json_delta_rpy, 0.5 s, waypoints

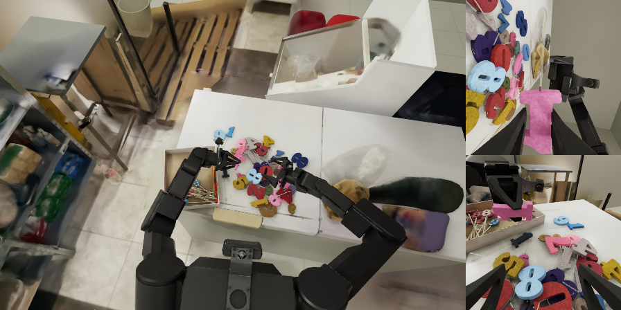R 483 -102 140, 44 86 -26, 89 -45 5, 81. L 493 32 143, 1 -98 -22, 1 -22 98, 27. Camera 6 22 1140, 46 3 -89, 8 -100 1

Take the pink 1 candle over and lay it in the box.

{"right": {"position": {"x": -19.5, "y": -52.4, "z": -20.5}, "rotation": {"roll": -19.4, "pitch": 23.2, "yaw": -23.1}}, "left": {"position": {"x": -5.3, "y": 74.2, "z": -22.2}, "rotation": {"roll": 37.7, "pitch": -9.7, "yaw": -3.8}, "grip": 0.21}}
